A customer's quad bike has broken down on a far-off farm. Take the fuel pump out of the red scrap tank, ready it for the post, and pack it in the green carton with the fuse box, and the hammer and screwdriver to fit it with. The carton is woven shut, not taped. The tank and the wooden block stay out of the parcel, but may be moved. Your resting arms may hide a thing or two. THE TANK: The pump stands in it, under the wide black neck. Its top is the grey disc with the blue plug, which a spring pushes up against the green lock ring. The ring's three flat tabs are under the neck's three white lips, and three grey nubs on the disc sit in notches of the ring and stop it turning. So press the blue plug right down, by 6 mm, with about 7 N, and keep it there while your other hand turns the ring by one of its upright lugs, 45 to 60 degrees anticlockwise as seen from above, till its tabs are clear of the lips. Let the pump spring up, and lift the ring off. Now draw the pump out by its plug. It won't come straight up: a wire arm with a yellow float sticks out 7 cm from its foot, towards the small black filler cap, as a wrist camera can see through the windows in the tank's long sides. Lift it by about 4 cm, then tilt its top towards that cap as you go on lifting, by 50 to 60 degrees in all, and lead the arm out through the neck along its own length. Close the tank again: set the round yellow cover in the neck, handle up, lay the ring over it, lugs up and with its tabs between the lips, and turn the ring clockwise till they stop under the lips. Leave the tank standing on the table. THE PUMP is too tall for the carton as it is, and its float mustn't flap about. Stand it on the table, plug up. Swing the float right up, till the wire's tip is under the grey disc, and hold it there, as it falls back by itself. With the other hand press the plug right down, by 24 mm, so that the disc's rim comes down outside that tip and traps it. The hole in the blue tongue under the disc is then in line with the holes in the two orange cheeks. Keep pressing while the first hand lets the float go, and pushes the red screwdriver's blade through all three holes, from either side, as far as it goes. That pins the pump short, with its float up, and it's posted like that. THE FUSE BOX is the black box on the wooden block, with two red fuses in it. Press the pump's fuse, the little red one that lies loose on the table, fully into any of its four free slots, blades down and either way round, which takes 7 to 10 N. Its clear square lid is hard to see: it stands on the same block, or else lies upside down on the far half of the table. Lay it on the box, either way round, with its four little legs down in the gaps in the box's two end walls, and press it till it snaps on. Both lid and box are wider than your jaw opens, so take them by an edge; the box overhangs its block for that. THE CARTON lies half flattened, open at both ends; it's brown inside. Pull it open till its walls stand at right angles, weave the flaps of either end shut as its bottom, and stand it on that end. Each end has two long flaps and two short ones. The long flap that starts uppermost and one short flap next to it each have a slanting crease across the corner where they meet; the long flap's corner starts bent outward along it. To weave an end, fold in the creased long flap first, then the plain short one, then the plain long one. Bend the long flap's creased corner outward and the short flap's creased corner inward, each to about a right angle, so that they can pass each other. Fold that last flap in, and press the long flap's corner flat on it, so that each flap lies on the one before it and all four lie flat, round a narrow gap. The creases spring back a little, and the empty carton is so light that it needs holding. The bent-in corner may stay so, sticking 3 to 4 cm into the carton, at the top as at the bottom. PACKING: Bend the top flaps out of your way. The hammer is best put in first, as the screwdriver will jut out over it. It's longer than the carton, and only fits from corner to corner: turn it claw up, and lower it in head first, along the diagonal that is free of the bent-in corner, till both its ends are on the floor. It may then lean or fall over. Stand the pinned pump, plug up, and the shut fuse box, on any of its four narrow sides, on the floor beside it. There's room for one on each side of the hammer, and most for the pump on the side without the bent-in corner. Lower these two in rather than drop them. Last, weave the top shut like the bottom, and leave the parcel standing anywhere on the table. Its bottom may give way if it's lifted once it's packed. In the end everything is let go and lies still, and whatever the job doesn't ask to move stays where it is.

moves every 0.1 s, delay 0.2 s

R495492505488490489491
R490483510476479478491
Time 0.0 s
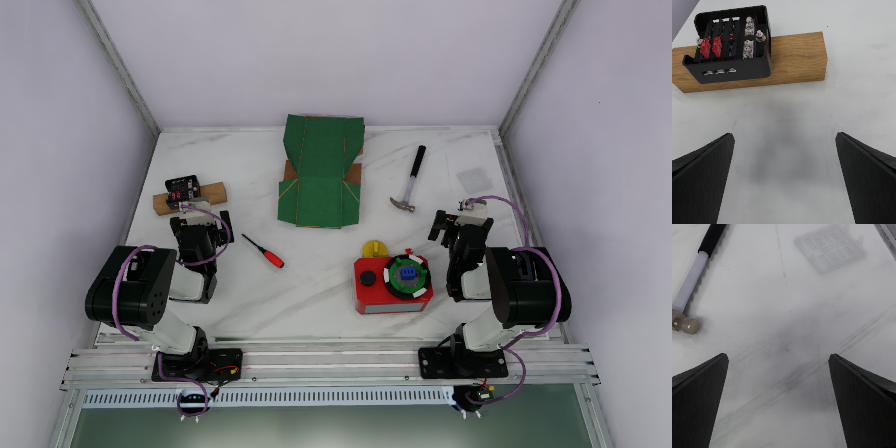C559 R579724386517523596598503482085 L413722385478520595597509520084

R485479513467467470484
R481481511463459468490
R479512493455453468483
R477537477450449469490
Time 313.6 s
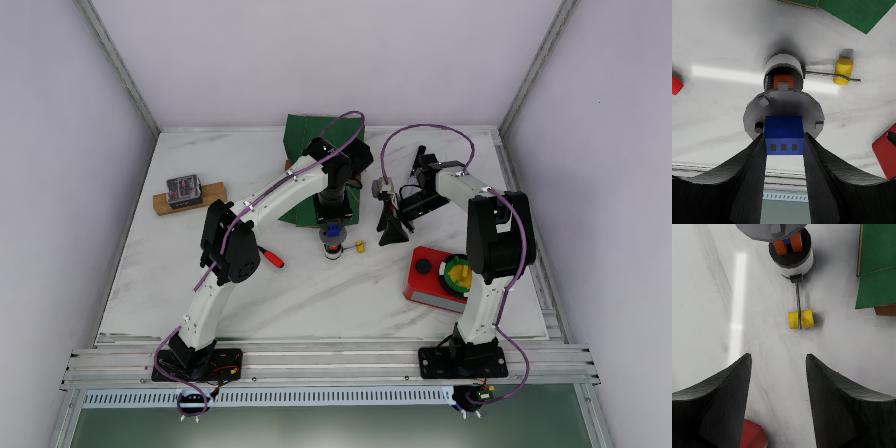C559 R527720371417554484497524597046 L497710373498598521599498515029

R483503505510495515500
R472511511521489524500
R473511510520490523500
R479504509515492517500
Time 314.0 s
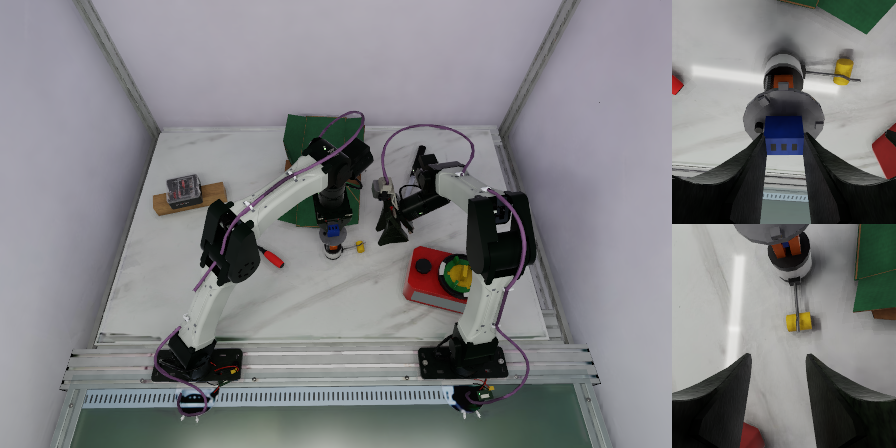C559 R526721372416551485495521598046 L497710373498598521599498515029

R486493508510496512500
R490488507507498509500
R492489504504498508500
R493490502503499507500
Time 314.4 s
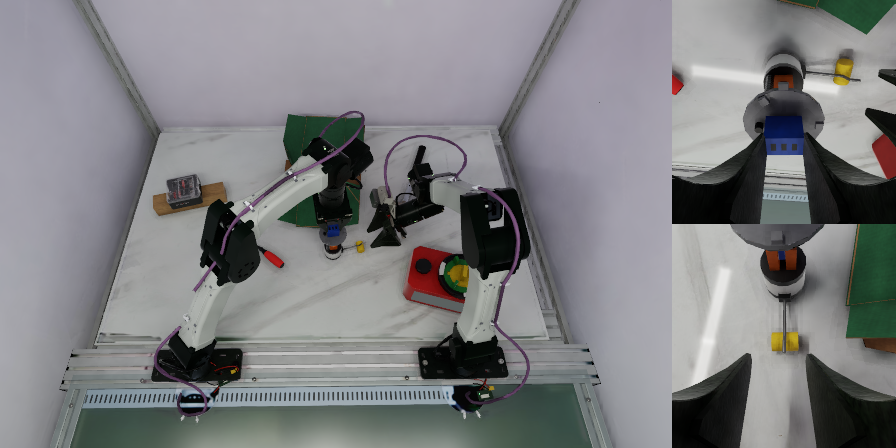C559 R521725373411543484486508599046 L497710373498598521599498515029

R494490501502499506500
R494491500501499506500
R494491499501499505500
R494491499501499505500
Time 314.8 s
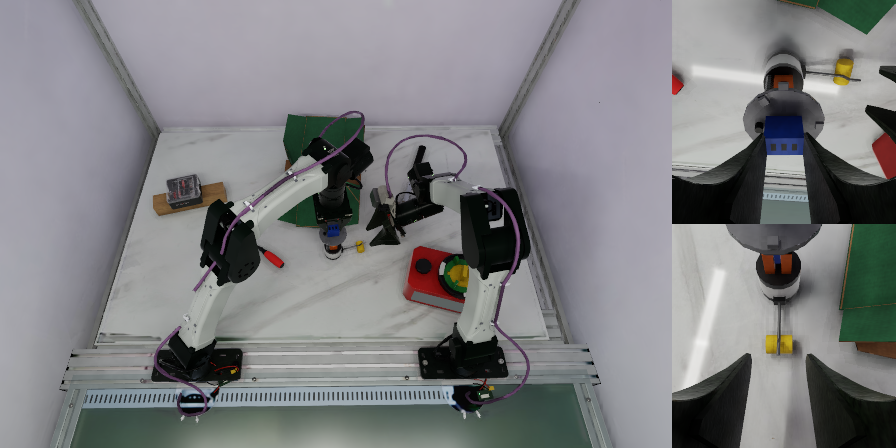C559 R521725374411542485486505599046 L497710373498598521599498515029

R494491499500499505500
R494491499500499505500
R494491499500499505500
R494491499500499505500
R494491500501499505500
R495492500501499505500
R496492500501499504500
R496493500501499504500
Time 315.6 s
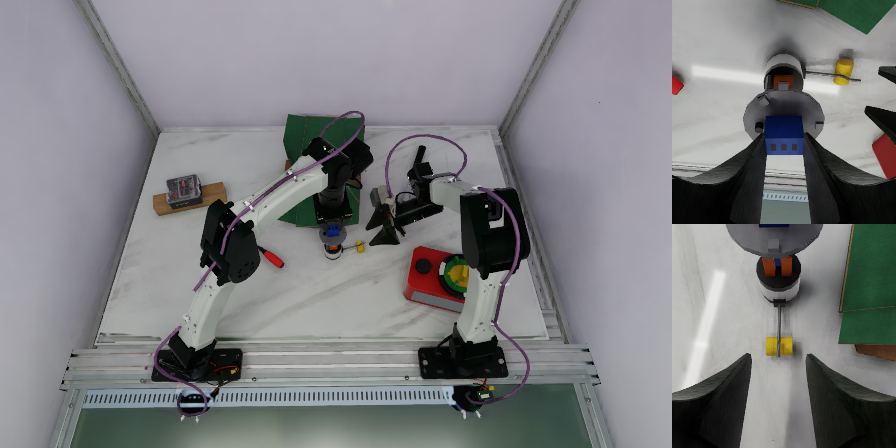C559 R521725374410541485486505599046 L497710373498598521599498515029

R496493500500500504500
R496493500500500504500
R496493500500500504500
R496493500500500503500
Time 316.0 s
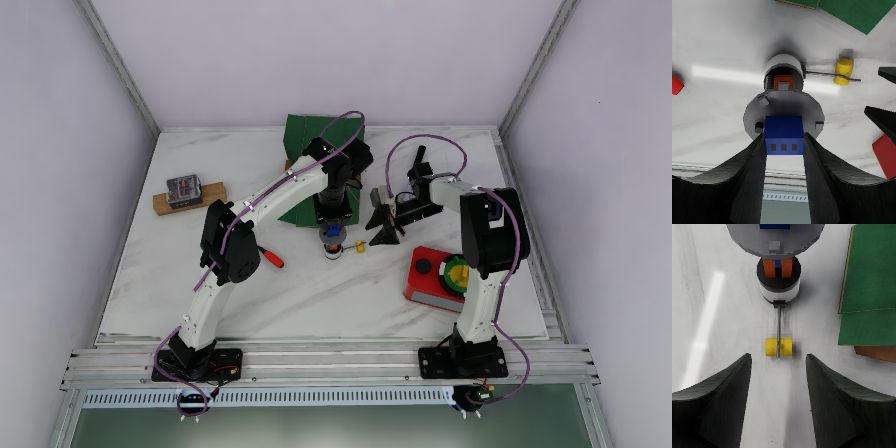C559 R520724374410541485485504599046 L497710373498598521599499515029

R497493500500500503500
R497494500500500503500
R497494500500500503500
R495503499500500503500
R494513499500499503500
R494513498500500503500
R494517498498500503500
R494516498499500503500
R494513500499500503500
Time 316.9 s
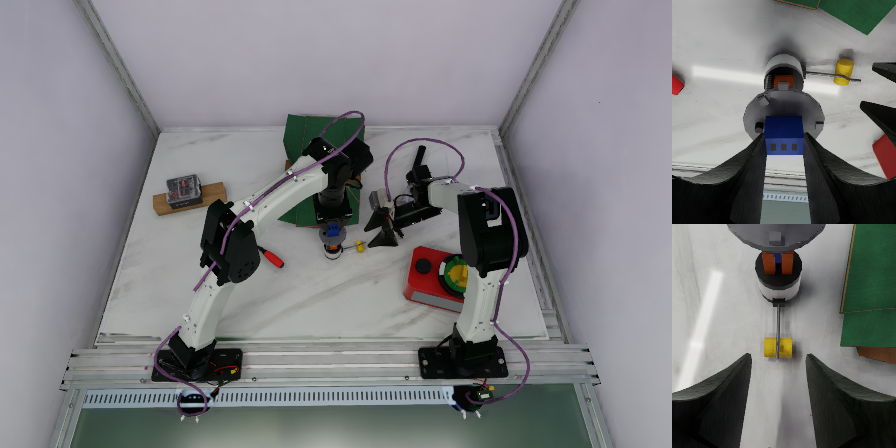C559 R520728374410541485485503599046 L497710373498598521599499515029

R493513498498500503500
R492510498498500503500
R492509498498500503500
R493506498498501503500
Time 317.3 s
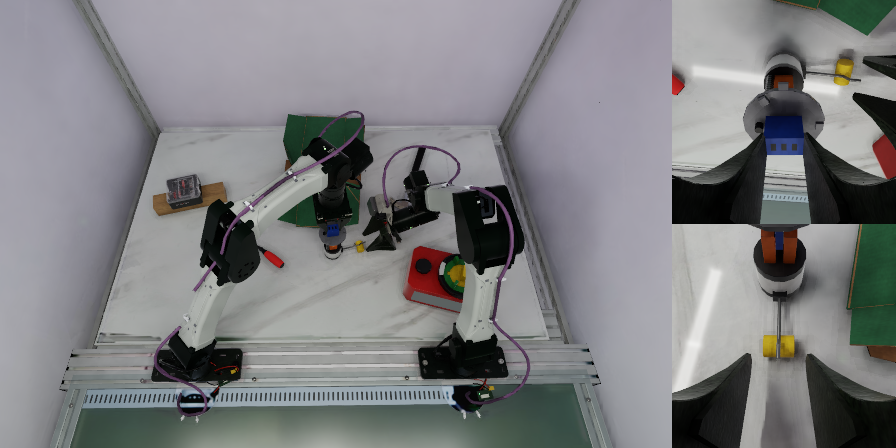C559 R519732374410541485484502599046 L497710373498598521599499515029

R493505498498501503500
R493505498498501503500
R491505499498500503500
R492505498497500502500
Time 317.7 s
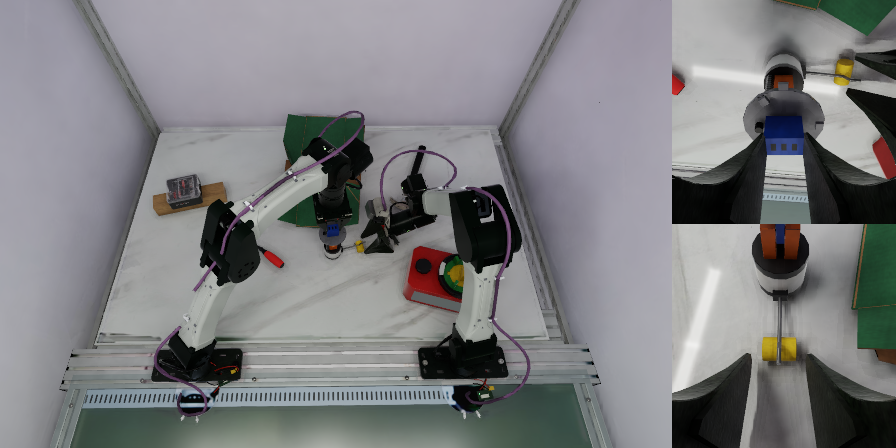C559 R518735373410541485484502599046 L497710373498598521599499515029

R494503498497500502500
R496501498497501502500
R497499498497501502500
R498499498497501502500
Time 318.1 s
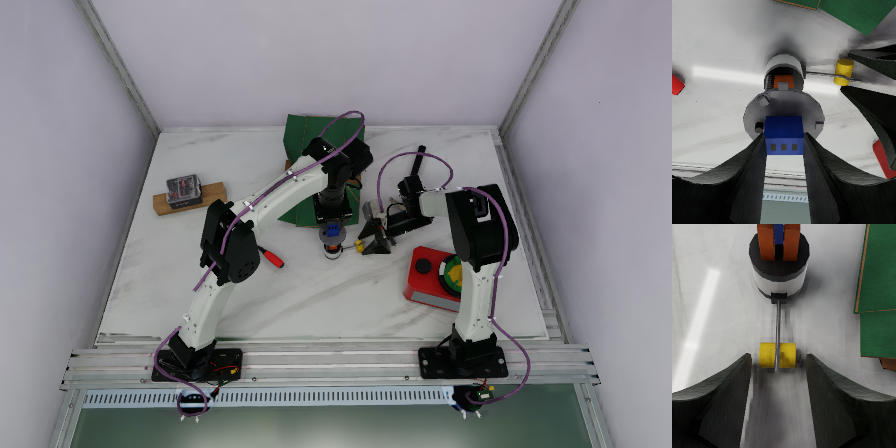C559 R516737373410540485484502599046 L497710373498598521599499515029

R498499497497501502500
R498499497498500502500
R498499497498500502500
R498498498498500502500
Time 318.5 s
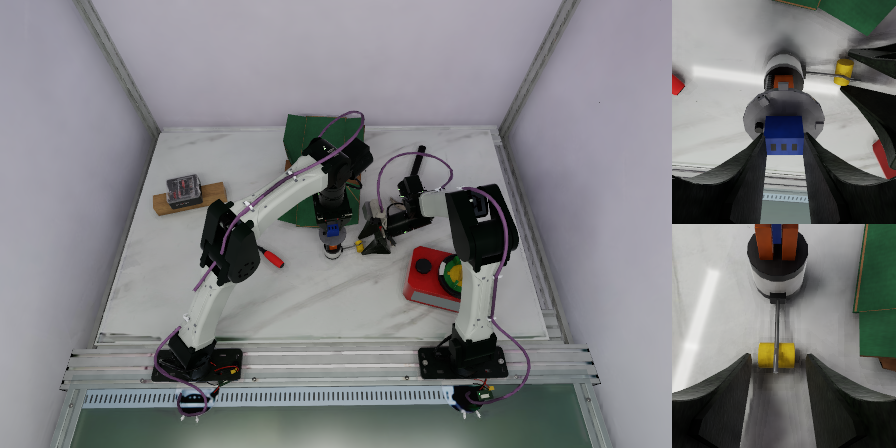C559 R516737373410540485484502599046 L497710373498598521599499515029

R498498498498500502500
R498498498498500502500
R498498498498500502500
R498498498498500502500
R498498498498500502500
R498499498
R498499498
hold
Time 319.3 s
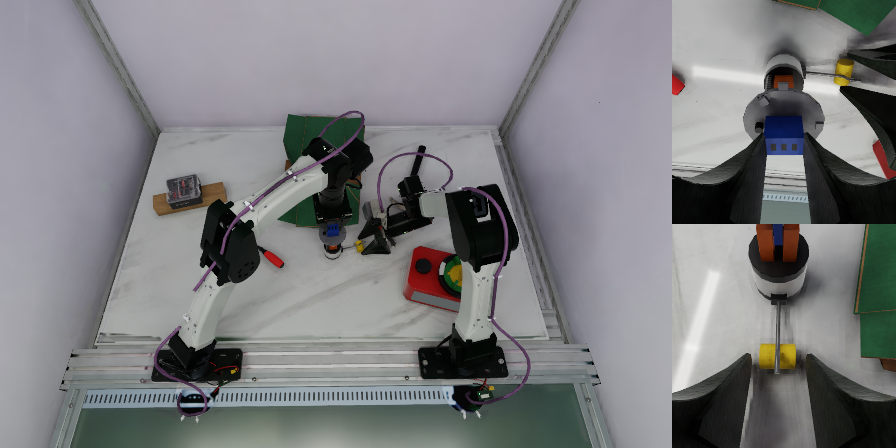C559 R516737373409539485484502599046 L497710373498598521599499515029

hold
hold
hold
hold
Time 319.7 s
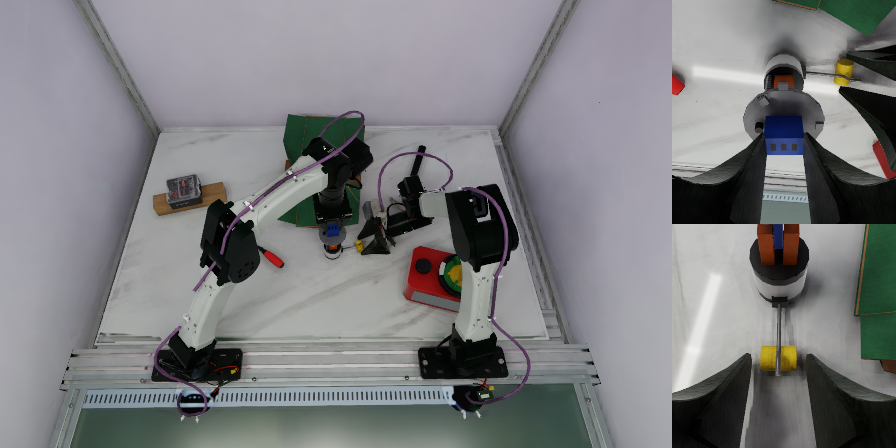C559 R516736373409539484484503599046 L497710373498598521599499515029

hold
hold
hold
R500501500500500500460
R500501500500500500460
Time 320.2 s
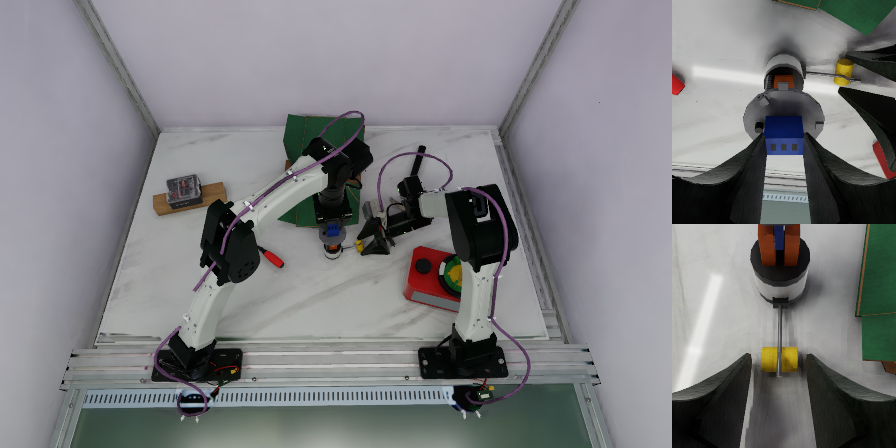C559 R516736373409538484484503599046 L497710373498598521599499515029

R500501500500500500466
R501501500499500500473
R501500500499500500473
R501500500499500500473
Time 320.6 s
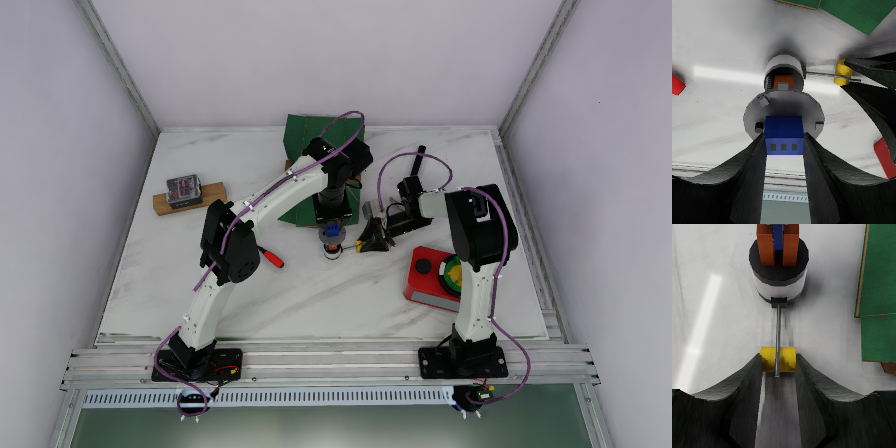C559 R516736373409538484484503599028 L497710373498598521599499515029

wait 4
R501496500500500501490 L501501500
R502491500500500502490 L501502500
R501487499500500503490 L501503500
R498483498499500505490 L501504500
R495480497499500506490 L501504500
R494477498499500506490 L502504501
R492474498499500506490 L502504501
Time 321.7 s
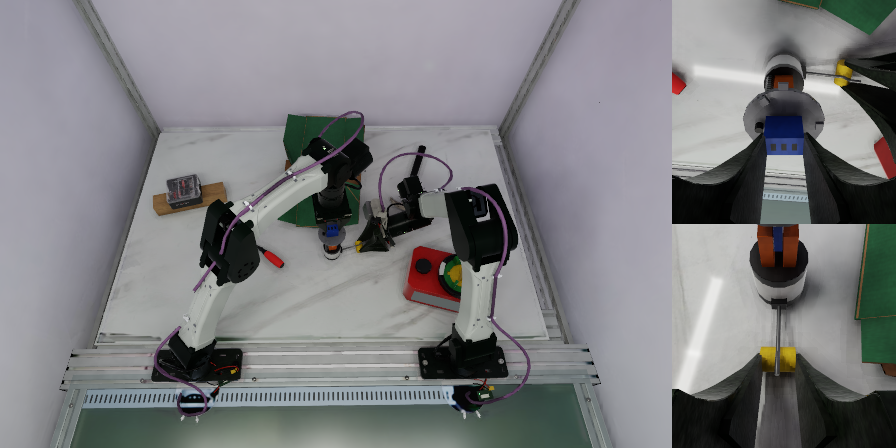C559 R515736373408536484484503599028 L497710373498598521599499515029

R491472499499501507490 L502504501
R489470499499501507490 L503504501
R487469498499501508490 L503504501
R485472497499501507490 L504504501
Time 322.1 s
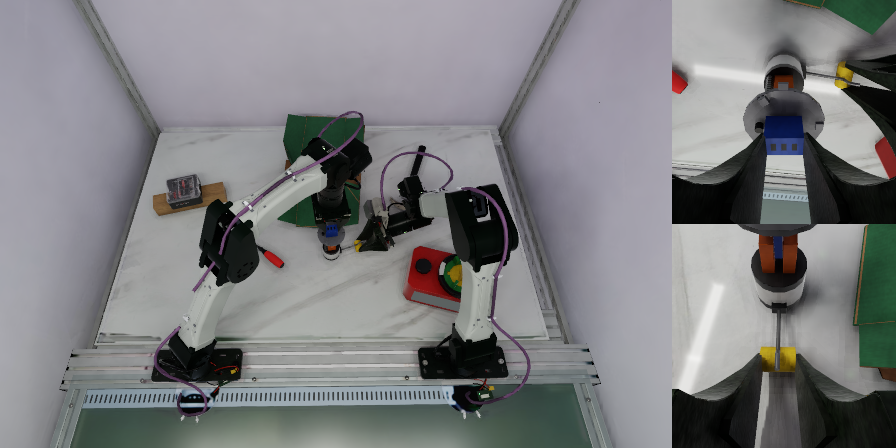C559 R514734373407533484484503599028 L496710373497598521599499515029

R484475496499500507490 L505504501
R487480497499500505490 L505504501
R487482497499500504490 L506504501
R488486497499500503490 L507504501
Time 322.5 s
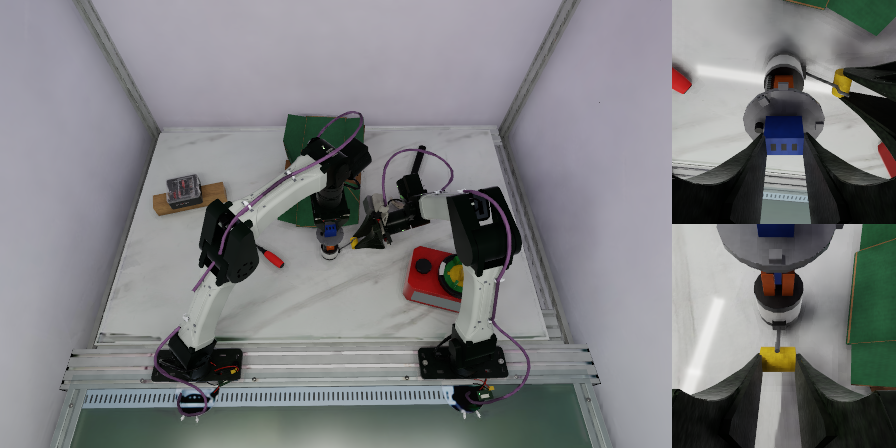C559 R511729372405527484485503599028 L495710373496598521599501515029

R488488496500501502490 L507504501
R488490496500501502490 L508504501
R488492497 L508504501
R488493497500501501490 L508504501
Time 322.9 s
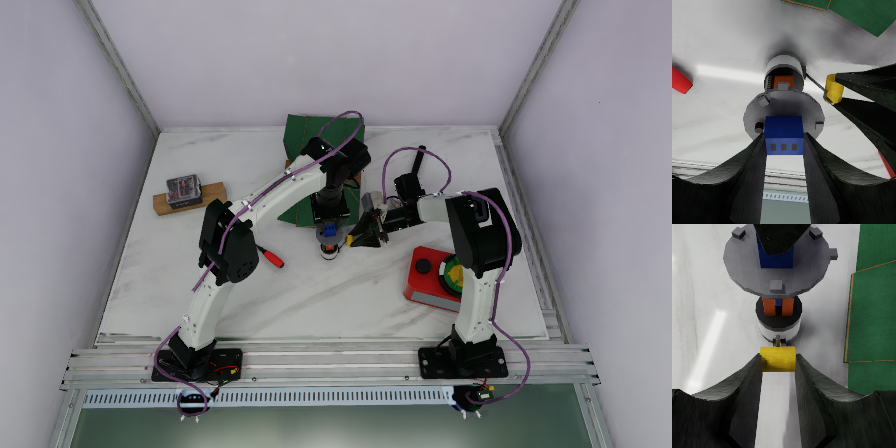C559 R509726372404522483484504599028 L495710373496598521599501516029

R491495497 L508504501
R495497498 L508504501
R498499498500502497490 L508504501
R499499499501502497490 L508504501
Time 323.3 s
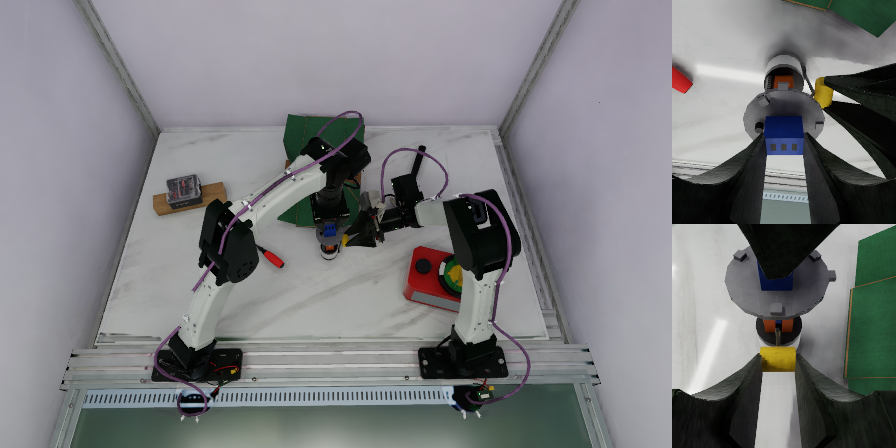C559 R506725372403518483483504598028 L495710373496598521599501516029

R499499499501502497490 L508504501
R499499499501502497490 L508504501
R500500499501502496490 L508504501
R500500499501502496490 L508504501
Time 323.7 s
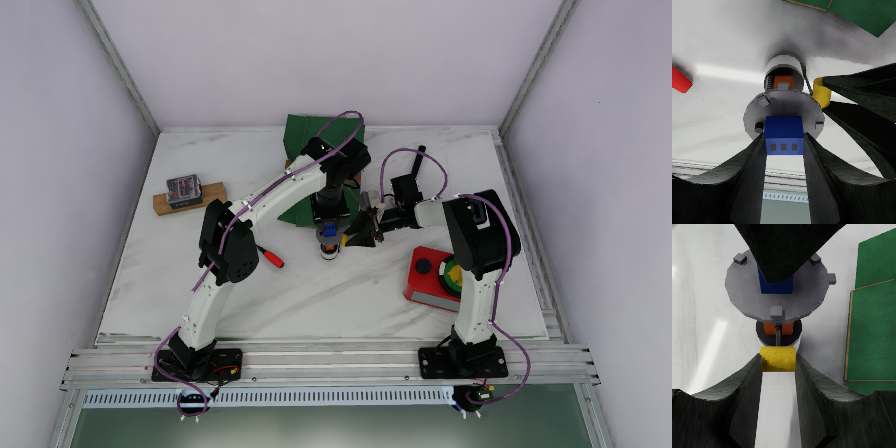C559 R505725371403518483483504598028 L495710373496598521599501516029

R500500499501502496490 L507504501
R500500499501502496490 L506504502
R500500499501502496490 L506504502
R500500499501502496490 L506504502
R500500499500502496490 L506504502
R500500499500502497490 L505504503
L505504503
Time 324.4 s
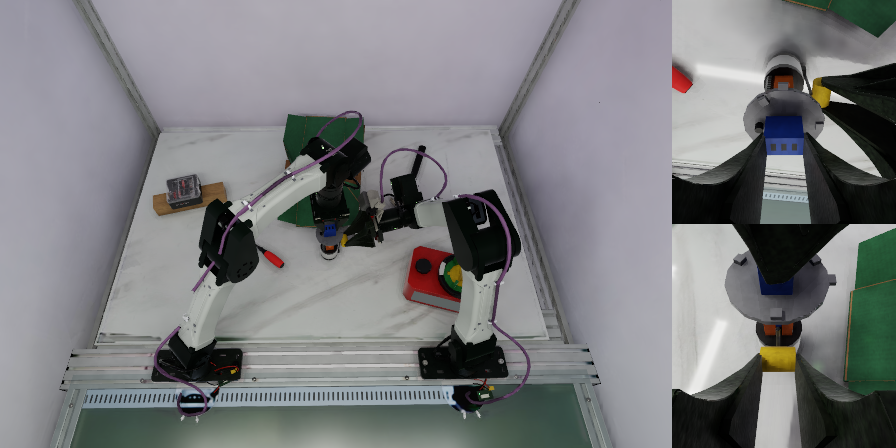C559 R505724371403519483483504599028 L495710373496598521599501516029

L505504503
L506504502
L506504502
L506504502
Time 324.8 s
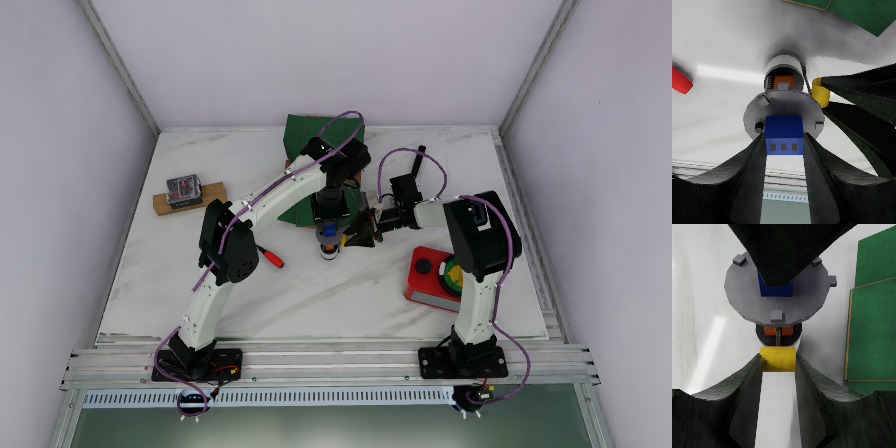C559 R505724371403520484484504599028 L495710373496598521599501515029

L505504502
L505504502
L505504502
L505503502
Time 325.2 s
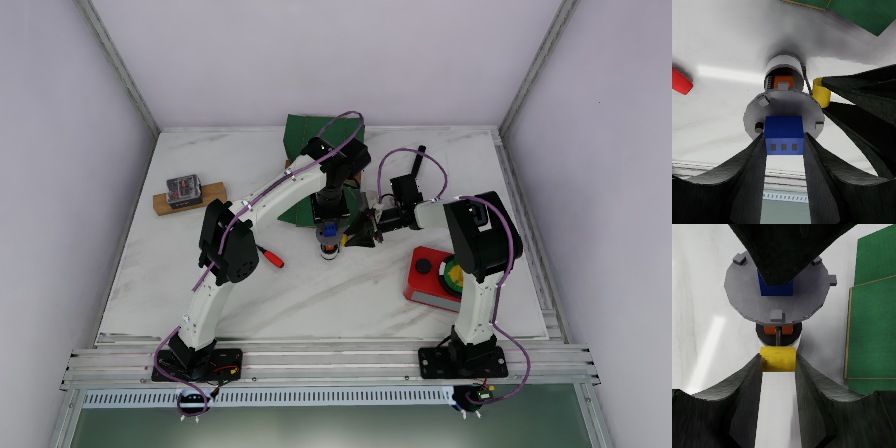C559 R505725371403521484485504599028 L495710373496598521599501515029

L505502502
L505502502
L505502502
L505507502
L504511501500499499490
L503515501499499499490
L503517501499499500490
L502517500
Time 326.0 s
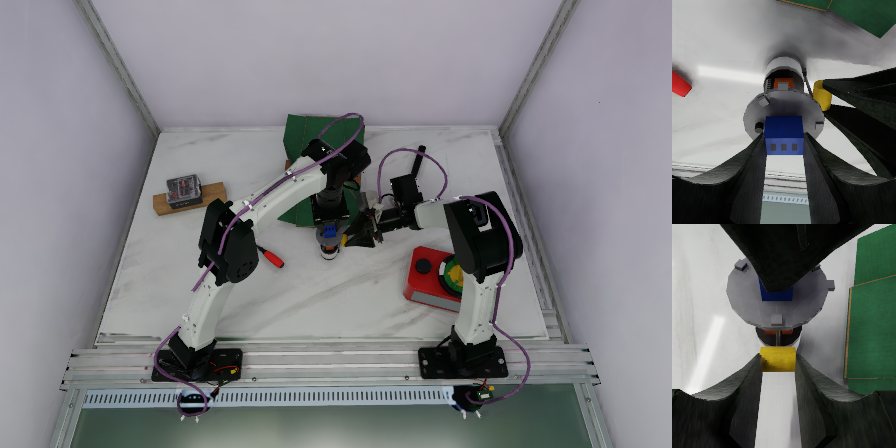C559 R505725371403521485485504599028 L495712373496598520599501515029

L503517499498499500490
L502516500
L501516499498499501490
L501518499498499501490
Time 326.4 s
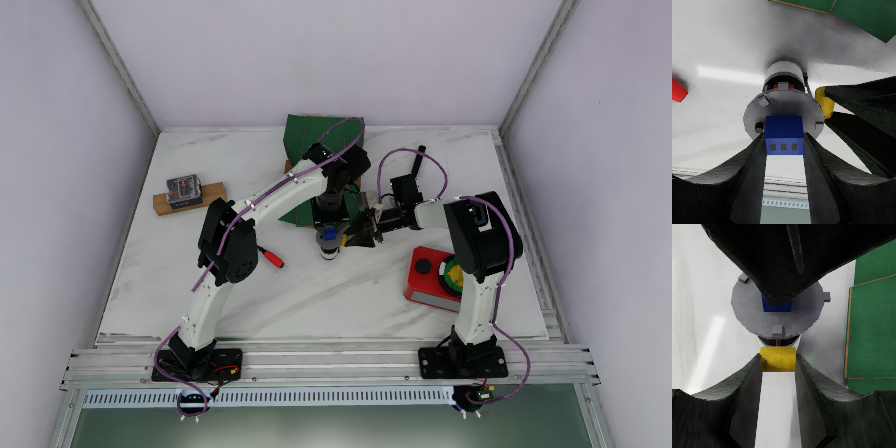C559 R505725371403521485485504599028 L495715373496598520599501515029

L501519498497499502490
L501517498497499502490
L501516498497499502490
L501516499497499502490
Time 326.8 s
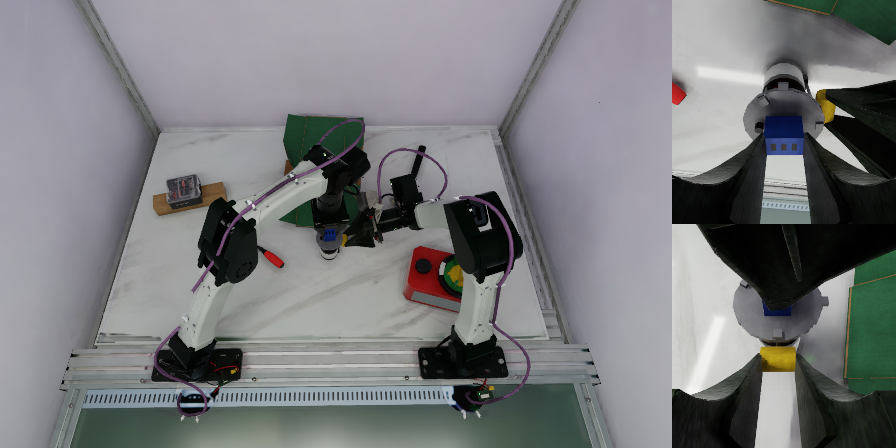C559 R505725371403521485485504599028 L495716373496598520599501515029

L501516499497499502490
L501516499497499502490
L501516499497499502490
L501516499497499502490
L501516499497499502490
L501516499497499502490
L501516499497499501490
L501516499497499502490
L501516499497499502490
L501516498497499502490
L501516499497499501490
L501516499497499502490
L501516499497499502490
L501516498497499502490
L501516499497499502490
L501516499497499502490
L501516499497499502490
L501516499497499501490
L501516499497499502490
L501516498497499502490
L501516498497499502490
L501516499497499502490
L501516499497499502490
L501516499497499502490
L501516499497499502490
L501516499497499502490
R501500500 L501516499497499502490
L500516499497499502490
R501501500500500500514 L501516499497499502490
R502501500 L501516499497499502490
R502501500500500499519 L501516498497499502490
R502500503502500500507 L501516499497499502490
R513496507503501500500 L501516499497499502490
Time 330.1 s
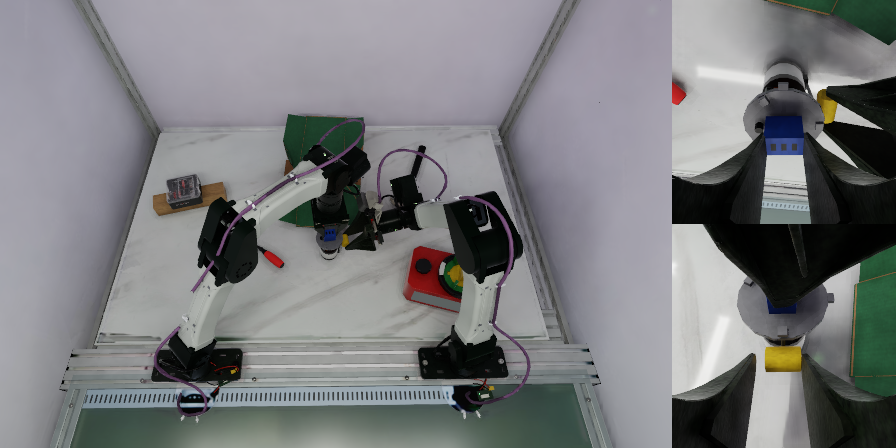C559 R506725370404521484485507599040 L495716373496598520599501515029

R524493510504501501500 L501516499497499502490
R531486503505504497500 L501516499497499502490
R534479495504506494500 L500516499497499502490
R529473483507509490500 L500516499497499502490
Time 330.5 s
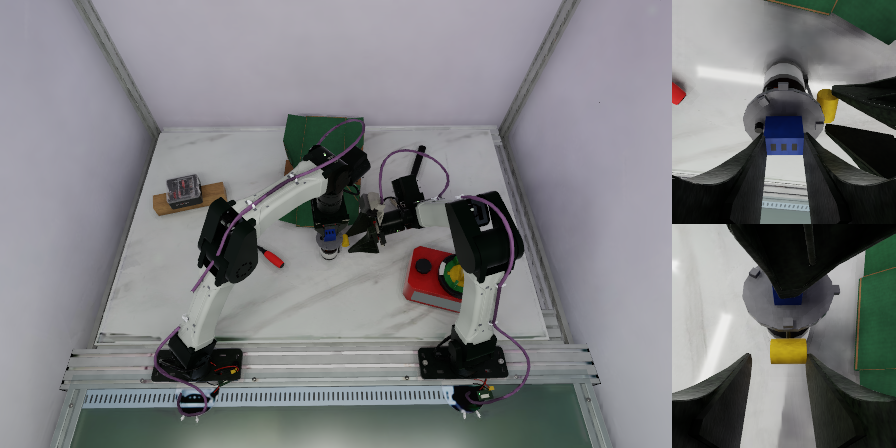C559 R509726370404523484486509599046 L495716373496598520599501515029

R526473476509512486500 L500516499497499502490
R517485473508517484500 L501516498497499502490
R508495476506522484500 L501516498497499502490
R496506480504525486500 L501516498497499502490
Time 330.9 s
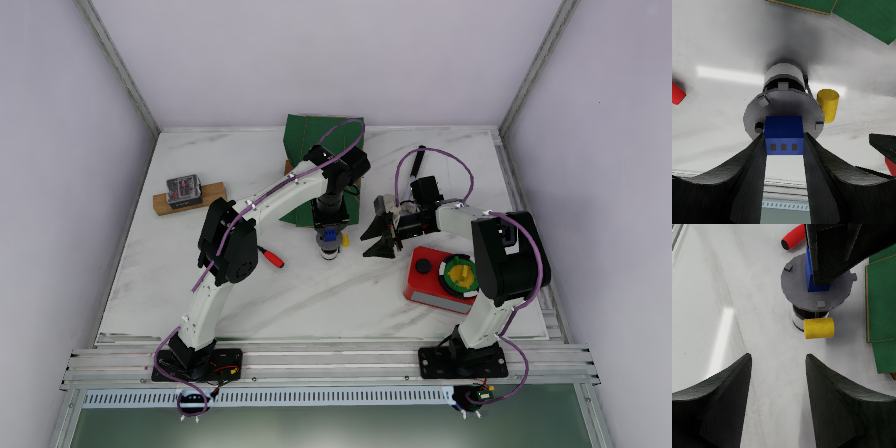C559 R517717361405529491493508599046 L495716373496598520599501515029

R487509486504528488500 L500516499497499502490
R488505503506526492500 L500516499497499502490
R484502509507529494500 L500516499497499502490
R481499510508532496500 L501516498497499502490
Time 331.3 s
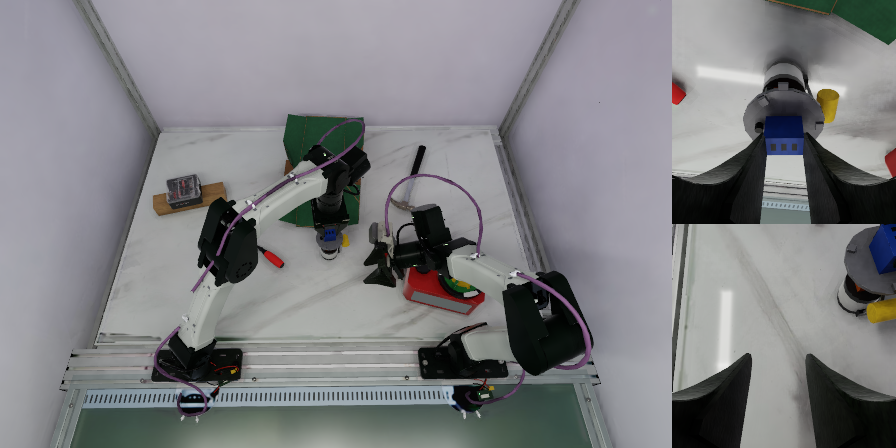C559 R516719343409542502507510599046 L495716373496598520599501515029

R485498513508528497500 L501516498497499502490
R477495516509529500500 L501516499497499502490
R471493526509533501500 L500516499497499502490
R461496527510534502500 L500516499497499502490
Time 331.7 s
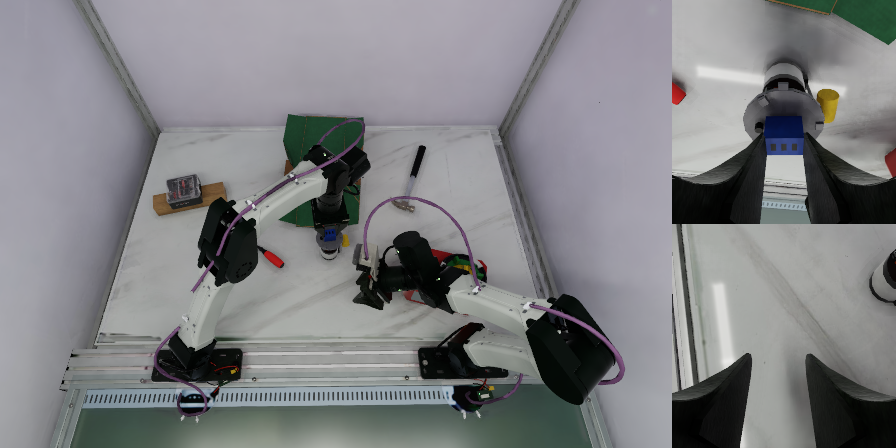C559 R511723335415550514522509597046 L495716373496598520599501515029

R455497527509534503500 L501516499497499502490
R466490536510532506500 L501516498497499502490
R461481540512532509500 L501516498497499502490
R450469541514532513500 L500516499497499502490
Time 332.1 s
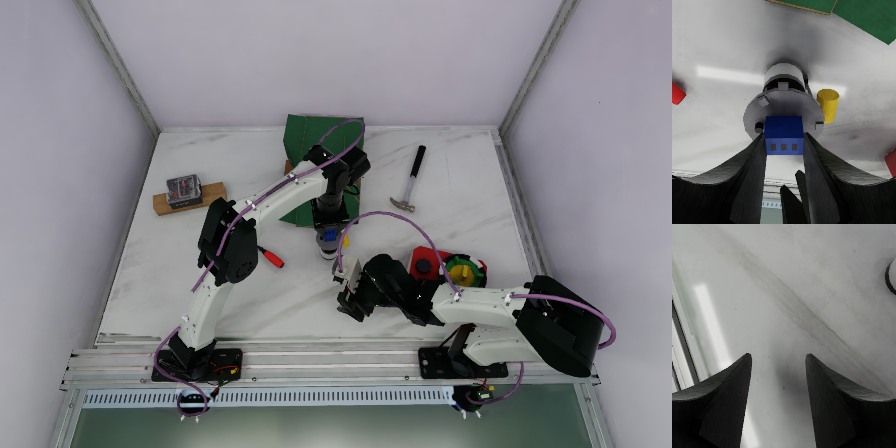C559 R502730331424558528538505592046 L495716373496598520599501515029

R451465538514527514500 L500516499497499502490
R450470537512524513500 L500516499497499502490
R454473541511523513500 L501516498497499502490
R449475548510519511500 L501516498497499502490
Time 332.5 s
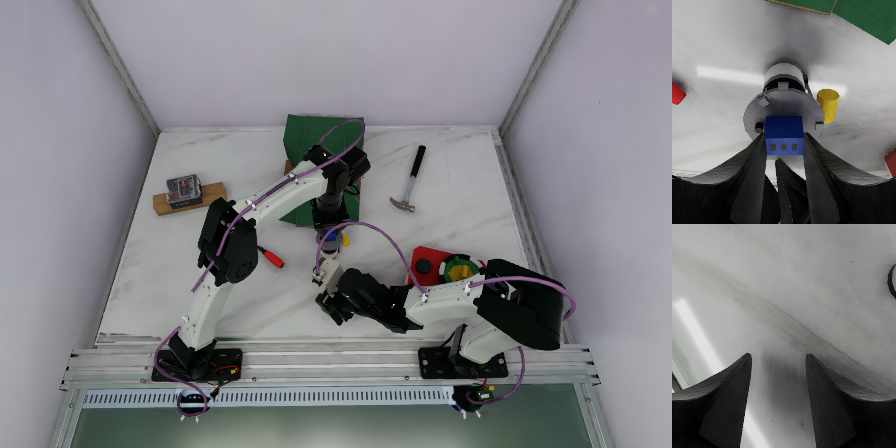C559 R493733333431559543553501585046 L495716373496598520599501515029

R447476550509514511500 L501516498497499502490
R450476553508510510500 L500516499497499502490
R453477555507507509500 L500516499497499502490
R465478547507506508500 L500516499497499502490
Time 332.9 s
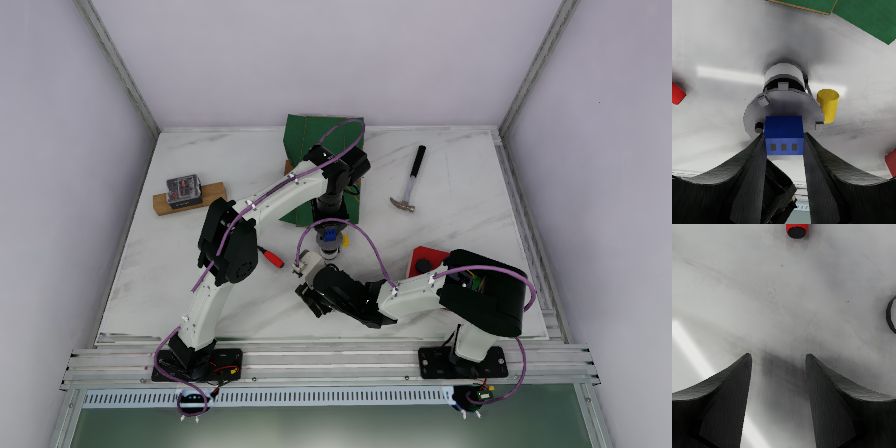C559 R482733340436558551562499579046 L495716373496598520599501515029

R468482542507504506500 L501516498497499502490
R471485535506502505500 L501516498497499502490
R469486537506501504500 L501516498497499502490
R476486534507502504500 L500516499497499502490
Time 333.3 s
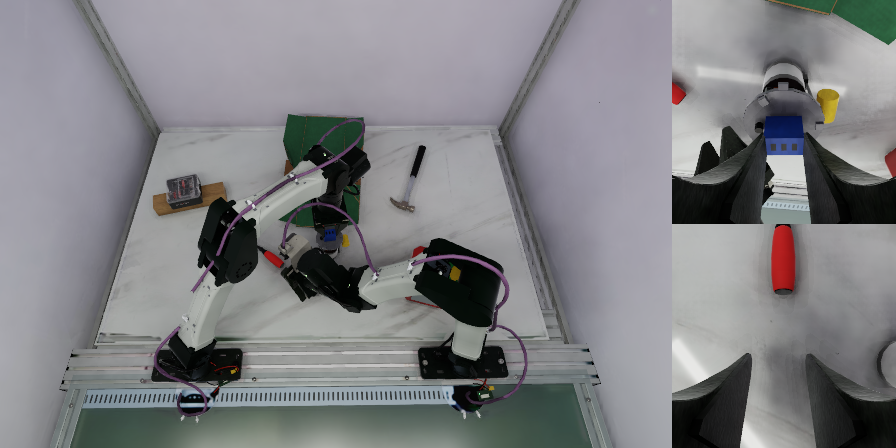C559 R473732349436556553565501576046 L495716373496598520599501515029

R479486532507502504500 L500516499497499502490
R480486529507502504500 L500516499497499502490
R479485530508502505500 L501516498497499502490
R480484531508502505500 L501516498497499502490
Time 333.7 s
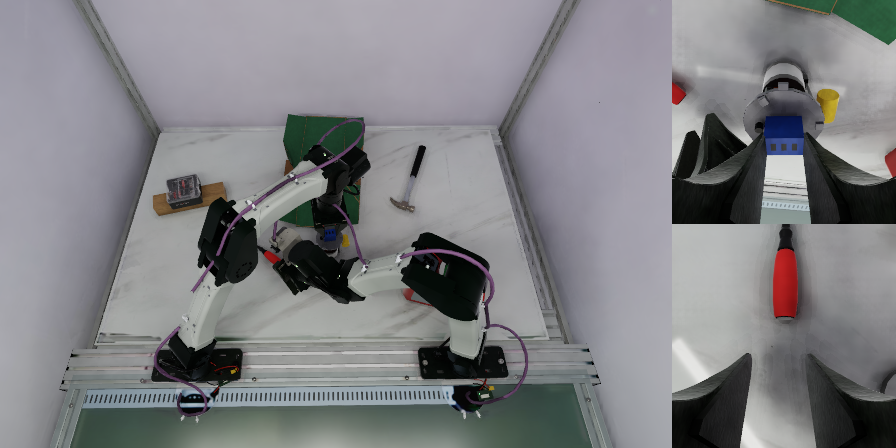C559 R469733353436558551563502577046 L495716373496598520599501515029

R482484530508502505500 L501516499497499502490
R481484529508502505500 L500516499497499502490
R481484529508503505500 L500516499497499502490
R481485529508503504500 L501516499497499502490
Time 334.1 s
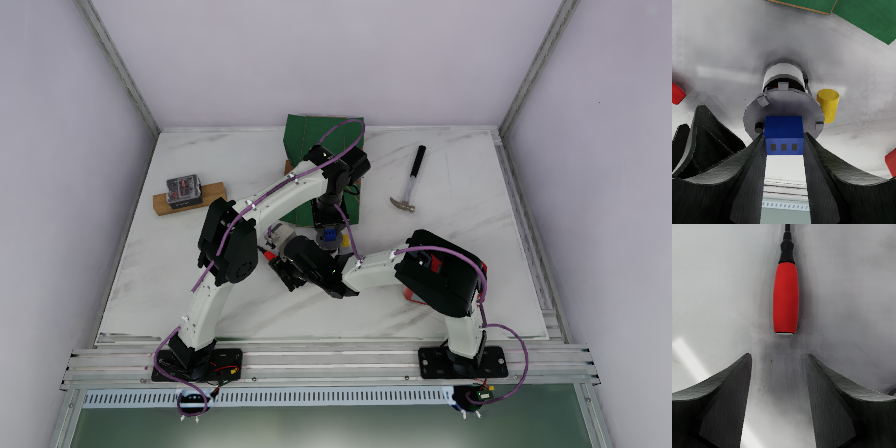C559 R466733355435558550562503578046 L495716373496598520599501515029

R484485527508503504500 L501516498497499502490
R487484526508503505500 L501516498497499502490
R489484524508503505500 L501516499497499502490
R489484524509504505500 L500516499497499502490
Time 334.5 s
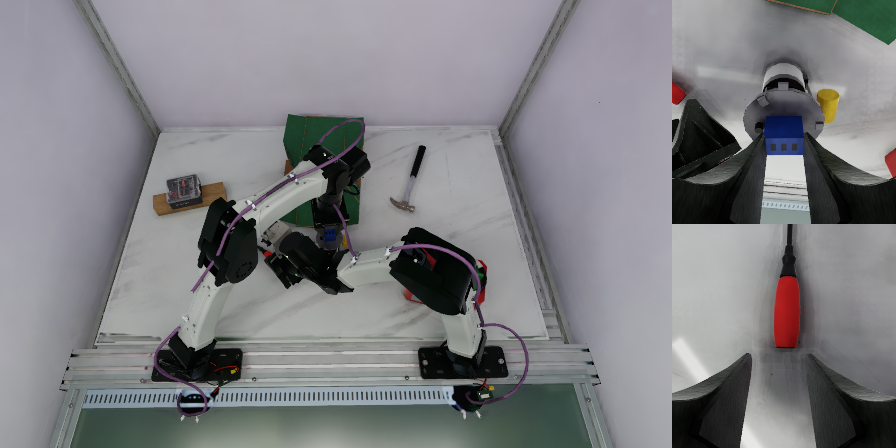C559 R464734357435559549562503579046 L495716373496598520599501515029

R489484523509504505500 L500516499497499502490
R489483524509504505500 L501516499497499502490
R489483524509504505500 L501516498497499502490
R489483523509504505500 L501516498497499502490
R488483524509504505500 L500516499497499502490
R488483524509504506500 L500516499497499502490
R488483524509504506500 L500516499497499502490
R488483524509504506500 L501516498497499502490
R488483524509504506500 L501516498497499502490
R488483524509504506500 L501516499497499502490
R489483522509504506500 L500516499497499502490
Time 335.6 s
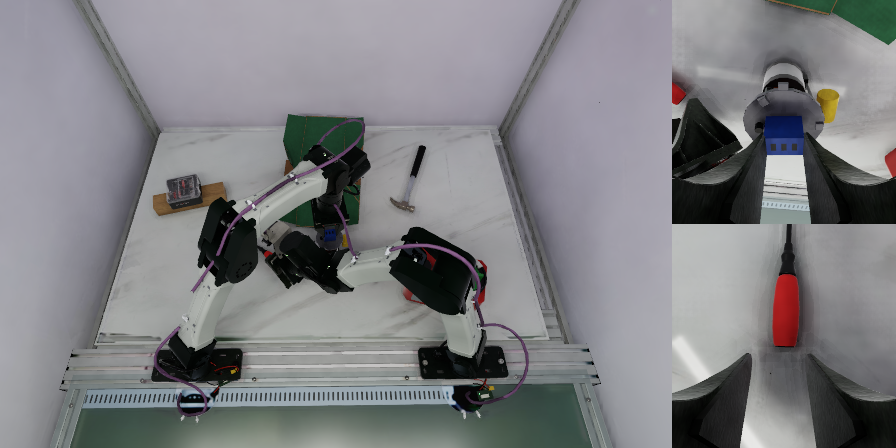C559 R464734357436559548562503579046 L495716373496598520599501515029

R490483518508503506500 L500516499497499502490
R493485512506503505500 L501516498497499502490
R494489509505502504500 L501516498497499502490
R495490508504502503500 L501516498497499502490
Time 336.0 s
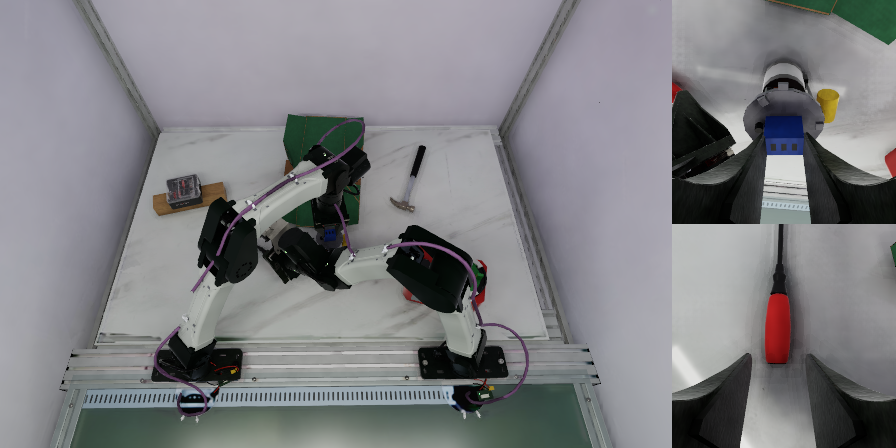C559 R462732360435556551562501578046 L495716373496598520599501515029

R495490508504502503500 L500516499497499502490
R495491507503502503500 L500516499497499502490
R496492507503502503500 L500516499497499502490
R497493506503502503500 L501516498497499502490
